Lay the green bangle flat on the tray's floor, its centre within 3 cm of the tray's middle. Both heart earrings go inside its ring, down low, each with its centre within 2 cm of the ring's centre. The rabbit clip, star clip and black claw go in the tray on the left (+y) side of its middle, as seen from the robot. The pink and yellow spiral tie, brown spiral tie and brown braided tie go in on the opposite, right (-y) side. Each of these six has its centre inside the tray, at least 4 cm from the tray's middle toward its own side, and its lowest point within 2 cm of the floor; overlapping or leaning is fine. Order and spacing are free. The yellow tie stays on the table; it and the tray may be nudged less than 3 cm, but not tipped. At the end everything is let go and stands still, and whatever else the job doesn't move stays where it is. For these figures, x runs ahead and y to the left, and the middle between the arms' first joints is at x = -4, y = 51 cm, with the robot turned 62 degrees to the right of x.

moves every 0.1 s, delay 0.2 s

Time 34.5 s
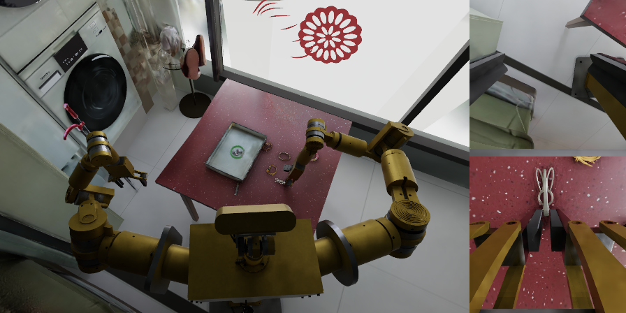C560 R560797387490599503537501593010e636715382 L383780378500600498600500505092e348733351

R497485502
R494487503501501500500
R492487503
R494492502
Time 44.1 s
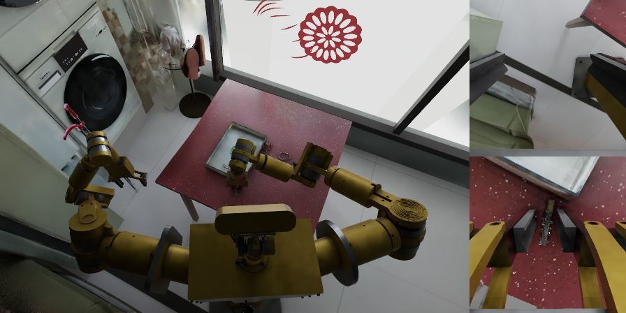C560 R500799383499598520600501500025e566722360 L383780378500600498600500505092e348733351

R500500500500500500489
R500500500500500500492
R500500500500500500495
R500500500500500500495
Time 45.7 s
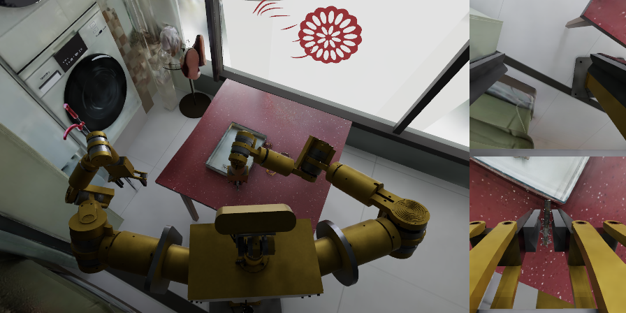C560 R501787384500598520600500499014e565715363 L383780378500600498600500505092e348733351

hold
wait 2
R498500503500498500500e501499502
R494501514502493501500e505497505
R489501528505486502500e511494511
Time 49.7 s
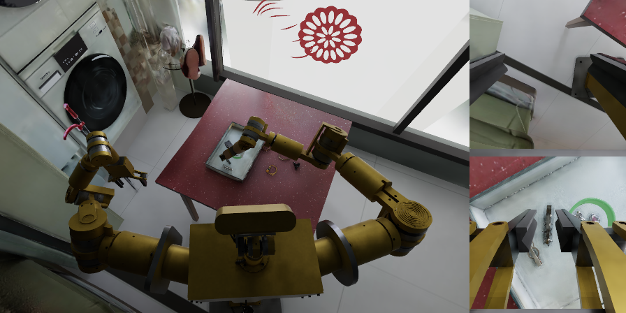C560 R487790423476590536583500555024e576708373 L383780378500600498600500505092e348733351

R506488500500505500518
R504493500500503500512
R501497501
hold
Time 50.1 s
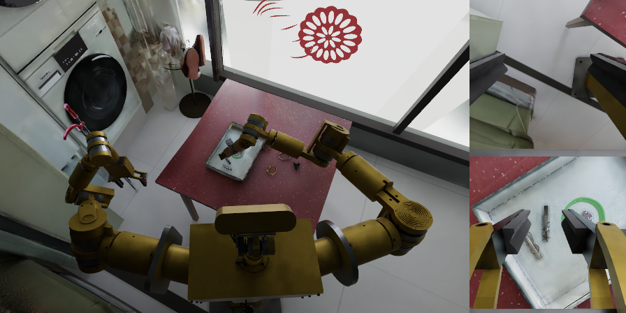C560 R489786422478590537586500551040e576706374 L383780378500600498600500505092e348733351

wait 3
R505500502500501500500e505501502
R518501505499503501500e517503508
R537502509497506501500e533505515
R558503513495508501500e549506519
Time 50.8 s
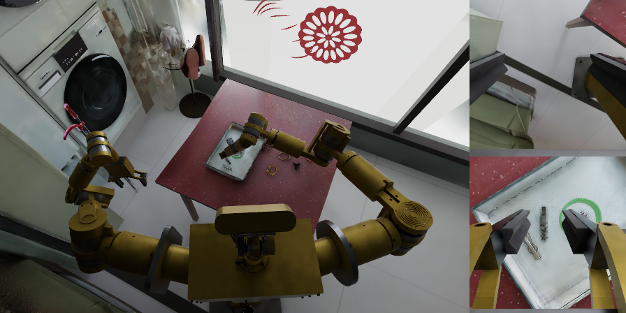C560 R490785423478590537587501550041e579706375 L383780378500600498600500505092e348733351

R574504511494509501500e563506520
R588505506494510499500e574505517
R597506497494510498500e579503511
R602507488493510497500e581501504
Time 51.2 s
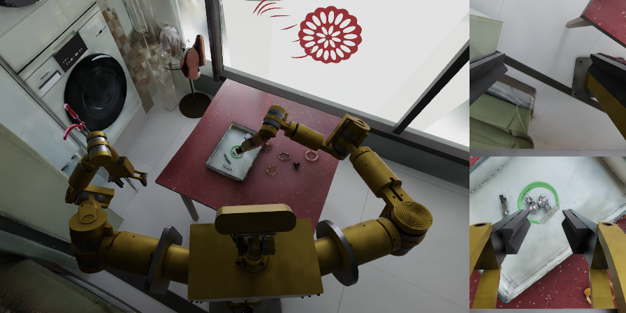C560 R513785426480593532591506540041e598708383 L383780378500600498600500505092e348733351

R602508480493509495500e579499496
R594506474494508495500e571497491
R582505472495507495500e561496487
R564504476496505496500e546496488
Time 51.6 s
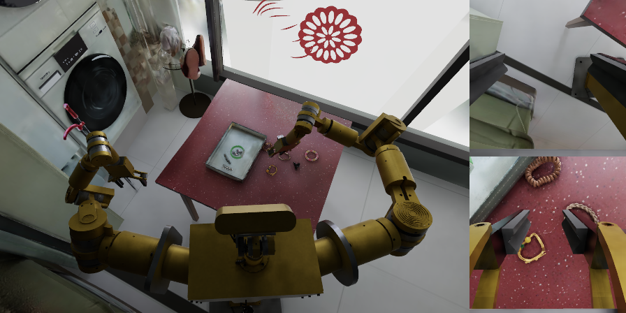C560 R553788420488596525596505528041e628708385 L383780378500600498600500505092e348733351

R539503484497503497500e527498491
R516501494e510499496
R503500499
hold
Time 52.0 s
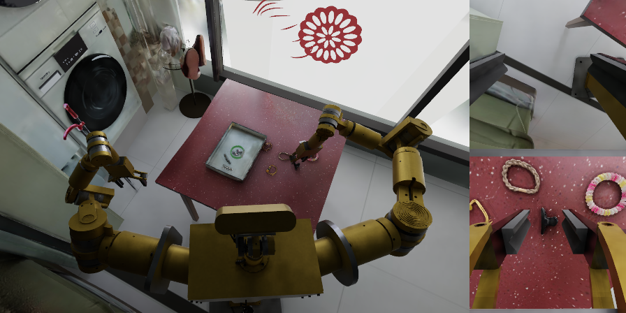C560 R575789413495598520598501521041e645707382 L383780378500600498600500505092e348733351

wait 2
R502506499
R503511497
R503514497
R502515498
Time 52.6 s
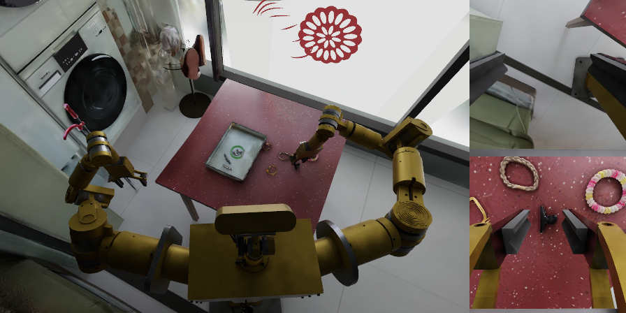C560 R575791412495598520598501522041e645707382 L383780378500600498600500505092e348733351

R501515498
R500514499
R500509499
R501505499
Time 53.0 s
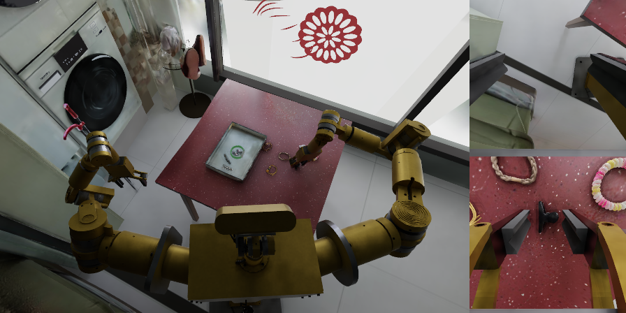C560 R576796411495598520598501522041e646710381 L383780378500600498600500505092e348733351

R500504500
R500503500500500500494
R500502499500500500494
R500501500500500500489
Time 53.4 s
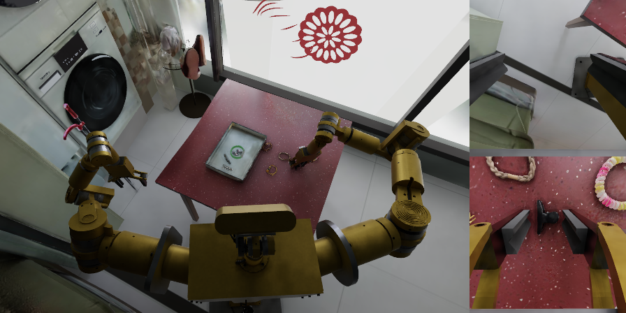C560 R576798411495598519598501521040e646711380 L383780378500600498600500505092e348733351

R500500500500500500489
R500500500500500500489
R500500500500500500489
R500500500500500500494
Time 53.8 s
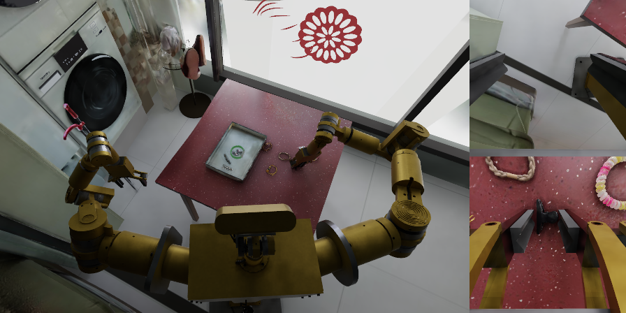C560 R576799411495598519598501521031e646711380 L383780378500600498600500505092e348733351

R500500500500500500494
R500494500500500500494
R500488500500500500504
R500486501
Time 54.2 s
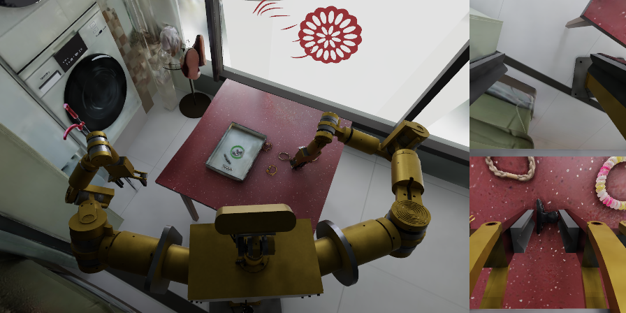C560 R576799411495598519598501521031e646711380 L383780378500600498600500505092e348733351

R499485501
R498485501501498500500
R497486502501495500500
R494487502500492500500
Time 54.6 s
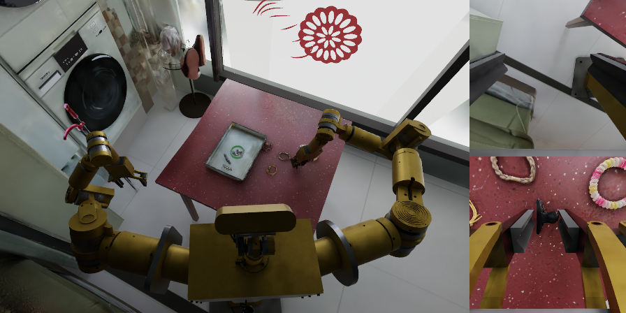C560 R576794411495598519598500522031e646709381 L383780378500600498600500505092e348733351

R492488502500490500500
R495492502500494501500
R499497501
hold
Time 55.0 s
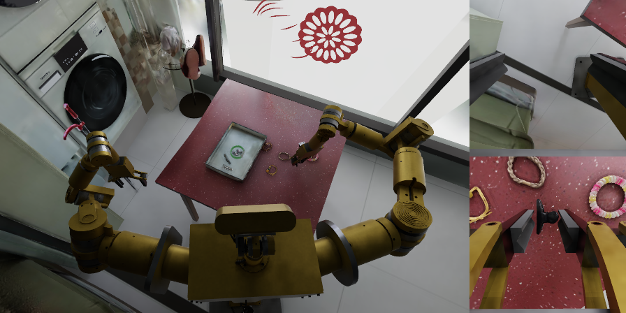C560 R574789411493598519595500533031e646706382 L383780378500600498600500505092e348733351

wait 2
R492499503501499500500e494501502
R472498513502496502500e482503506
R446497523503492505500e467505510
R422495528505488507500e452506512
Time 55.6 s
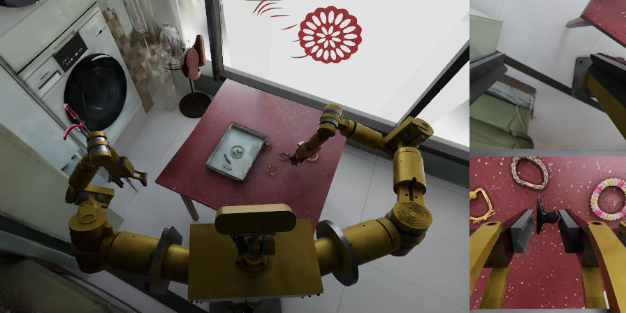C560 R572788412492598519594501534031e643706382 L383780378500600498600500505092e348733351

R404493528506485507500e438507511
R393493523507484507500e428507507
R388493515507483507500e424506500
R391495504507481505500e423503493
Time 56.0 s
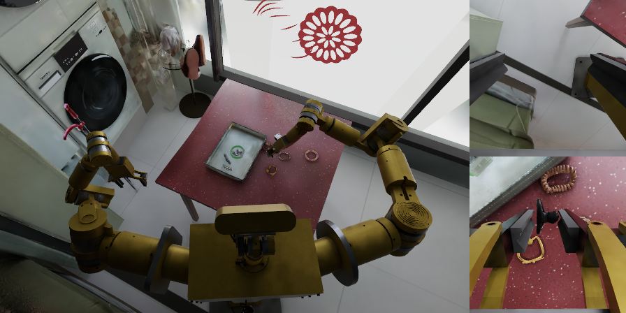C560 R539786424479595525586506551031e623709385 L383780378500600498600500505092e348733351

R398497494506482503500e426501487
R410499485506484502500e432499483
R426500480505486501500e445498481
R445501480504489500500e458498483
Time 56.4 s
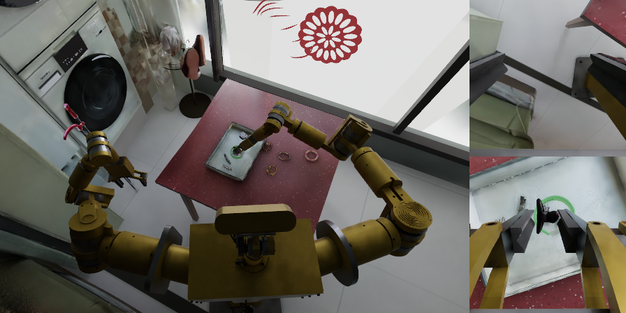C560 R497784427466590528570504571030e595709382 L383780378500600498600500505092e348733351

R467501485502493500500e474498488
R486501492e490499495
R497500498
hold
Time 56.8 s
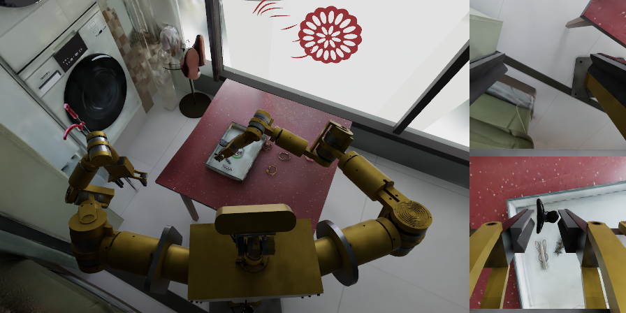C560 R478784419462588528559500581030e579709375 L383780378500600498600500505092e348733351

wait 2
R498504501500500500490
R495509501
R495511500
R495511499
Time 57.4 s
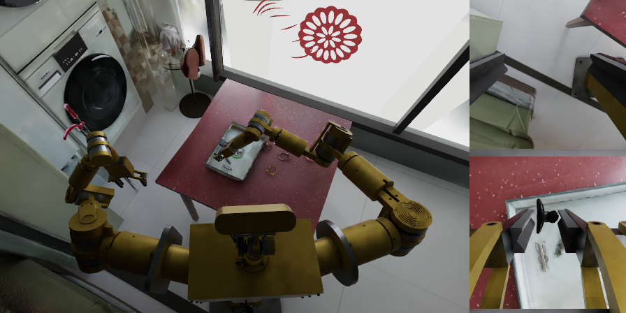C560 R478785420462588528559500581030e579709375 L383780378500600498600500505092e348733351

R497512499
R498512499
R499512499
R500512500
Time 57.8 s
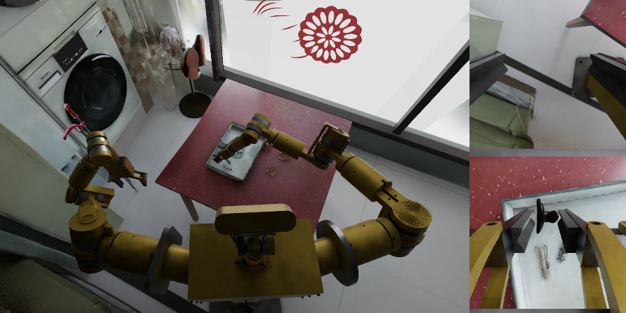C560 R476790421462588528559500580030e577711374 L383780378500600498600500505092e348733351

R500512500
R500513499
R499510498
R500507499
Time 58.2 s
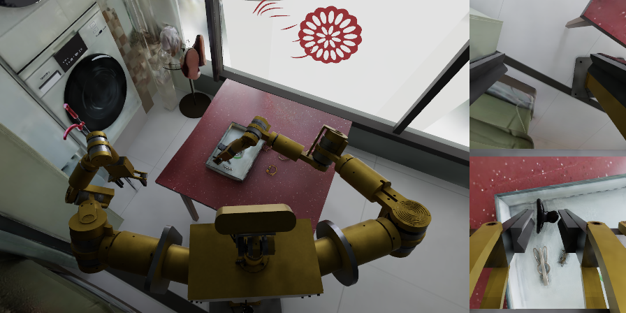C560 R476794421462588528560500580030e577713373 L383780378500600498600500505092e348733351

R500503499500500500514
R500501500500500500512
R500495500500500500509
R500488500
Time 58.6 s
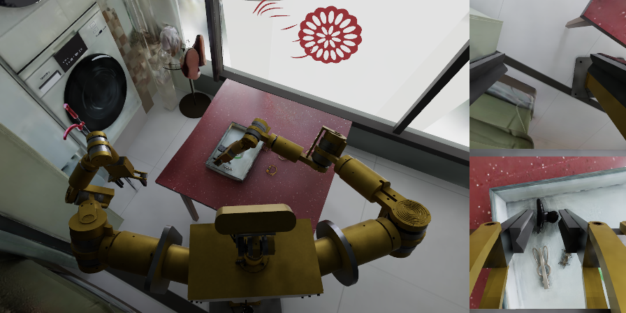C560 R476797420462588528559500580036e576714372 L383780378500600498600500505092e348733351

R500486500
R500485501
R500485501
R500485501500501500500
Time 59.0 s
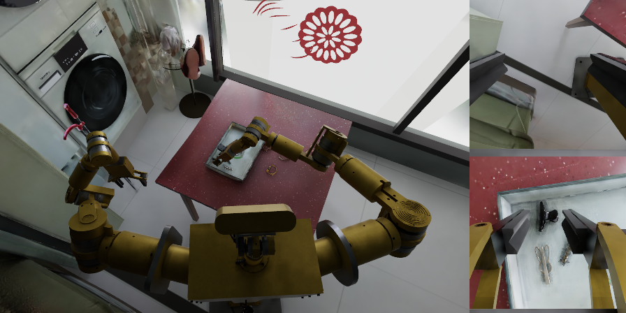C560 R476793420462588528559500581041e576712373 L383780378500600498600500505092e348733351

R502485501500503500500
R502485501500503500500
R503485501500503500500
R504486501500504500500
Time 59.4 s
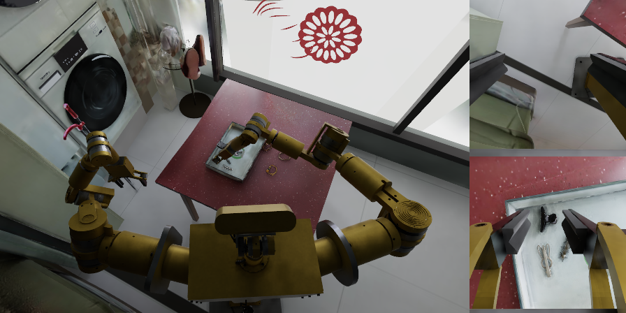C560 R476787420463588528561500579041e576709373 L383780378500600498600500505092e348733351

R505486501500505500487
R506486501500506500487
R503491501501503500491
R500497500
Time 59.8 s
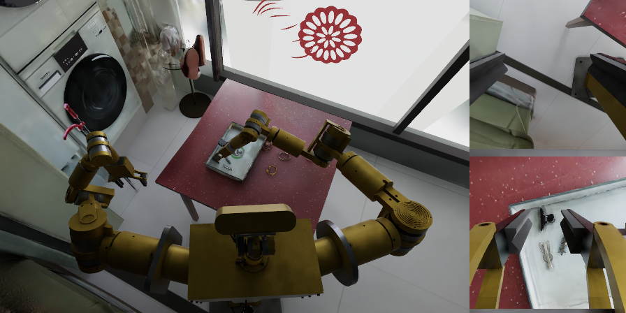C560 R478782419465589530566501575032e576707374 L383780378500600498600500505092e348733351

hold
hold
hold
R508501503499502500500e505501503
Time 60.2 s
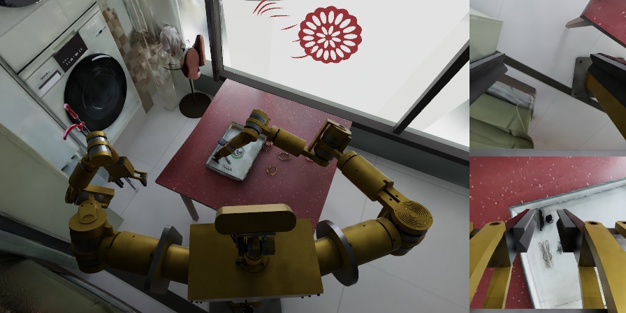C560 R478780419465588531567500574027e577706375 L383780378500600498600500505092e348733351

R528505510496505499500e516503508
R555509518493508497500e531504514
R582511524491512495500e546505518
R602511524490515494500e559505519
R616509519489516494500e568504517
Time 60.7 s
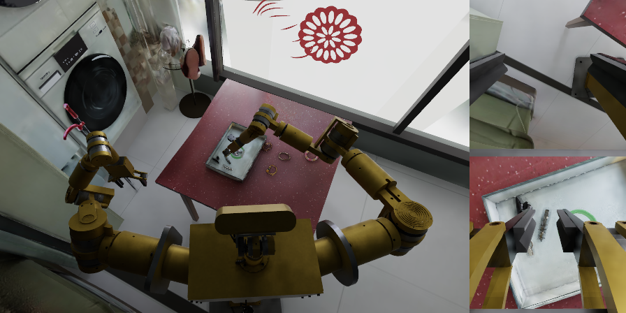C560 R494782425471592528573502568027e586707379 L383780378500600498600500505092e348733351

R625505512488517493500e574503512
R627501504488517493500e575500505
R621497494489516493500e573498499
R611494487491514494500e567497494
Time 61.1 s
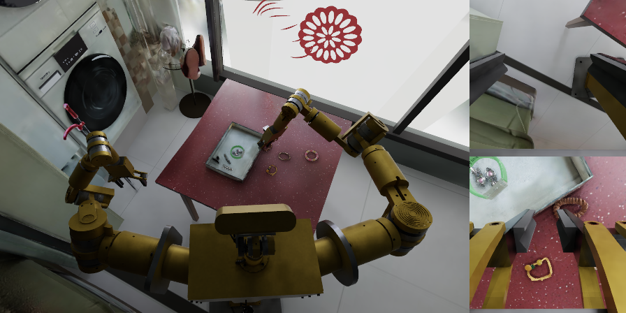C560 R540785431486598516586504550027e612708385 L383780378500600498600500505092e348733351

R593492484493512495500e557497490
R571493486494509495500e542496491
R543496491497505497500e524497494
R517498497e511499497
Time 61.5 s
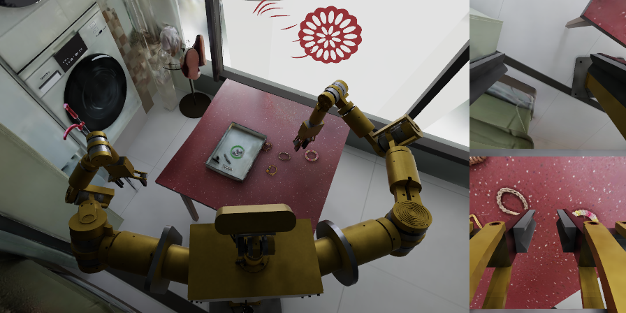C560 R582783427497600505594501533027e636707384 L383780378500600498600500505092e348733351

R504499499
hold
hold
hold
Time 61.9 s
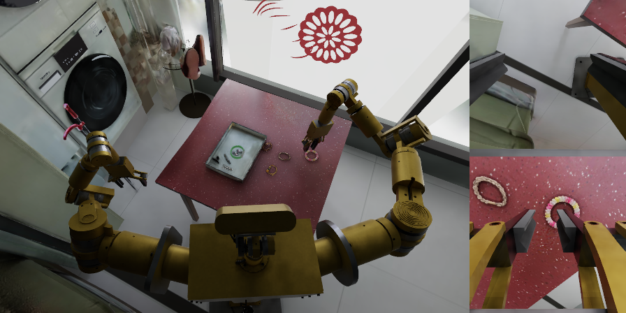C560 R589782425498600504595500530027e642707383 L383780378500600498600500505092e348733351

R501506500500502500500
R503512500500503500500
R503514499499502500500
R503514498499502500500
R502515498500502500500
R503515499500502500500
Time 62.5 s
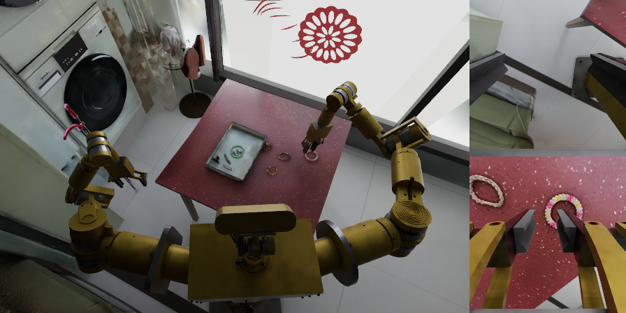C560 R589786425498600503596501528027e642709383 L383780378500600498600500505092e348733351

R502515499
R501515499
R501515499
R501515499500501500500
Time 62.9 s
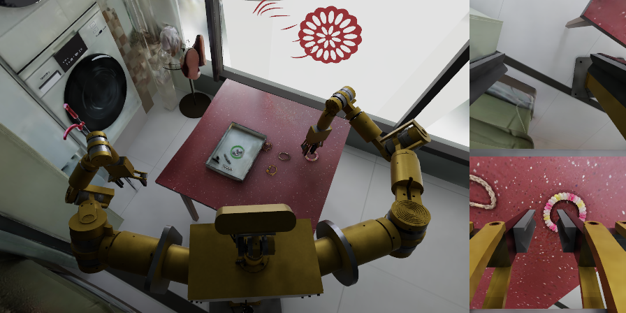C560 R590792425498600503597501526027e643712381 L383780378500600498600500505092e348733351

R501515499
R501514499
R501509499
R500505499
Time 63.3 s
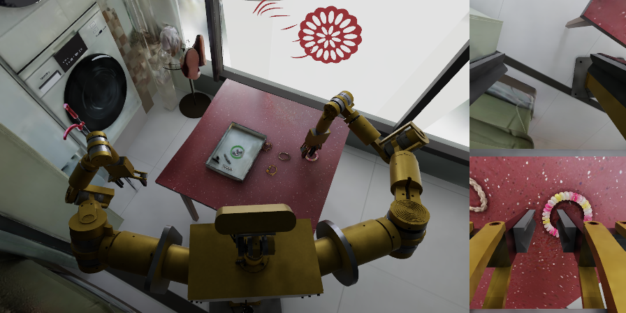C560 R590798425498600504597501525027e644714381 L383780378500600498600500505092e348733351

R500504500
R500503500500500500494
R500502500500500500494
R500501500500500500489
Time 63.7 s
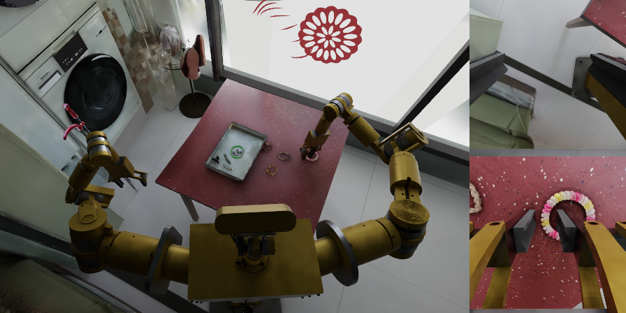C560 R590800425498600503597501524027e644715380 L383780378500600498600500505092e348733351

R501499499500500499489
R500499499500500500489
R502498499500500499492
R501497499500499500493
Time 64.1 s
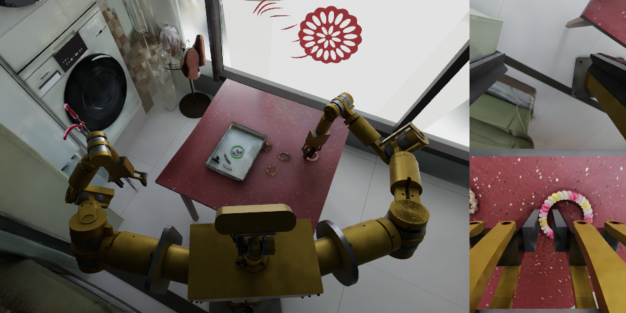C560 R591800425499600504597501523014e644715380 L383780378500600498600500505092e348733351

R499499500500499500495
R500500500500500500495
R500500500500500500495
R500494501500500500504
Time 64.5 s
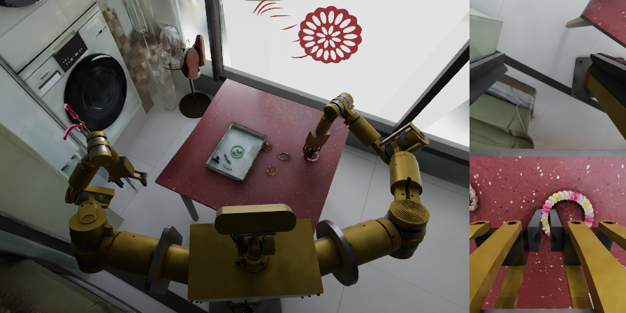C560 R591799424499600503597501524009e645715380 L383780378500600498600500505092e348733351

R500489501
R500486501
R500485501
R498485501500498500500
R496486502500497500500
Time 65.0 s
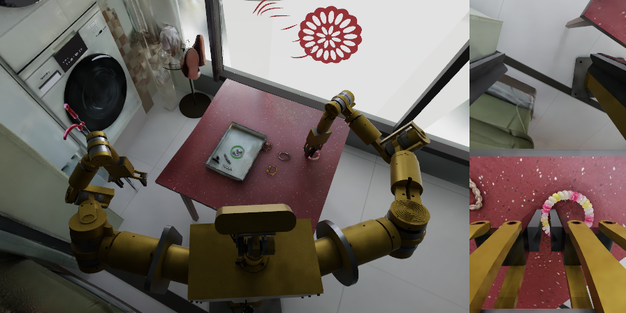C560 R592795424499600503597500524009e644713381 L383780378500600498600500505092e348733351

R494487503500495500500
R492488503500493500500
R494493502500496500500
R498497501
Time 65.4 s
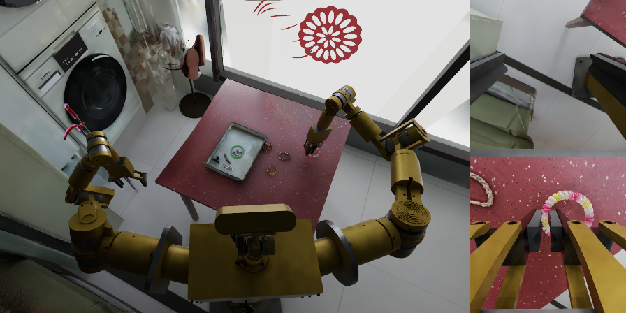C560 R590790425499600503596500530009e643711382 L383780378500600498600500505092e348733351

hold
hold
R490500506502498501500e496501501
R462501521506494504500e481502505
R427500536511489508500e462503509
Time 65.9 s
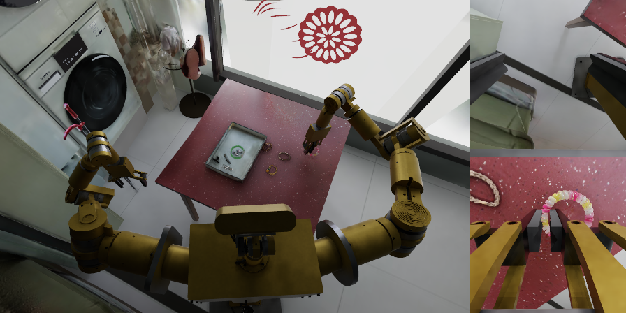C560 R588789426498600503595500532009e640710383 L383780378500600498600500505092e348733351

R398496543514484510500e446503510
R381491540516481510500e435502508
R376485532517481509500e432499503
R384482521516482508500e437498498
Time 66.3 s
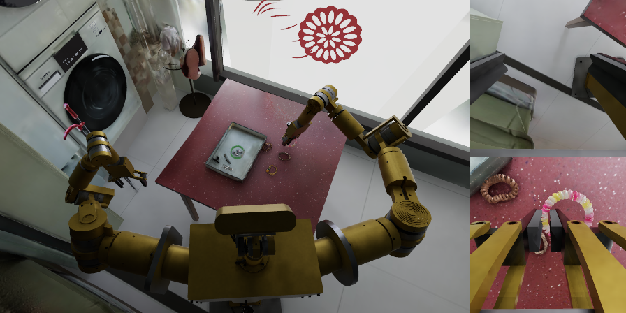C560 R557788440485597519587504549009e625711385 L383780378500600498600500505092e348733351

R406483510513485506500e449497496
R441489502508491504500e468498496
R475495499503497501500e486498498
R494499499
